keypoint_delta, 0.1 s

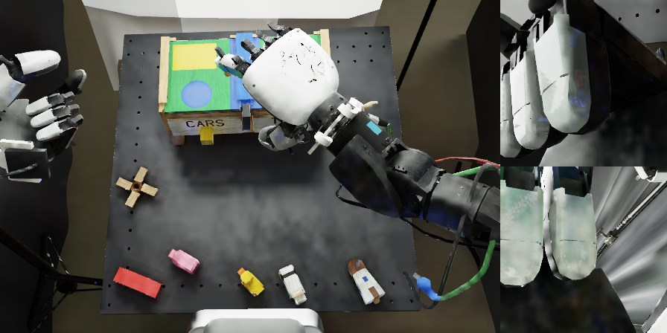R -31 644 341, -76 65 2, 48 58 -66, 88, tips 33 130 70, 37 14 79, 22 74 4, 36 74 -10, 49 73 -28. L -272 623 376, 51 -25 82, 34 94 8, 34, tips 24 -101 84, 23 -40 86, 23 -73 23, 39 -70 12, 57 -68 2. Camera 839, -4 94 35, 100 5 0

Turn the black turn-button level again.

R489485488511526506553534536t500500500i500500500r500500500 L500500500502505500498494499t500501500i500499500
